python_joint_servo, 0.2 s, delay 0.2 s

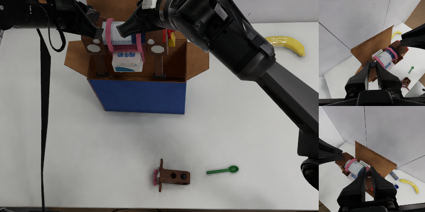R joints 46 105 -113 -16 53 16, 398 33 387, 64 41 -65, 55 -84 2, 12. L joints -15 87 -93 -15 58 25, 399 148 372, 55 -39 -74, -59 -81 -1, 16. Camera -11 -21 851, 40 5 -92, 1 -100 -5
right.servo_j([0.798, 1.828, -1.964, -0.277, 0.928, 0.277])
right.gripper.move(0.012)
left.servo_j([-0.270, 1.527, -1.621, -0.254, 1.008, 0.432])
left.gripper.move(0.016)

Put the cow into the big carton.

right.servo_j([0.796, 1.786, -1.799, -0.303, 0.785, 0.329])
right.gripper.move(0.000)
left.servo_j([-0.275, 1.492, -1.472, -0.266, 0.879, 0.474])
left.gripper.move(0.000)
